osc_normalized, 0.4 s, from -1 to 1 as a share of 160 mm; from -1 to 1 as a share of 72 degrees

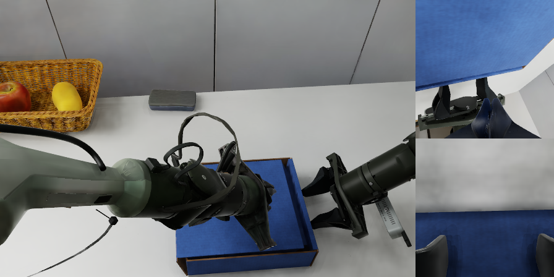R 272 -174 37, 0 67 -74, -100 0 0, 63. L 256 -69 126, 43 -57 -70, 90 29 31, 0. Camera -85 41 652, 66 -3 -75, -5 -100 0

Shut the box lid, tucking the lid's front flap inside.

[0.000, 0.000, 0.000, 0.000, 0.000, 0.000, -0.29, 0.104, 0.254, 0.002, 0.213, -0.230, -0.408, 1.00]
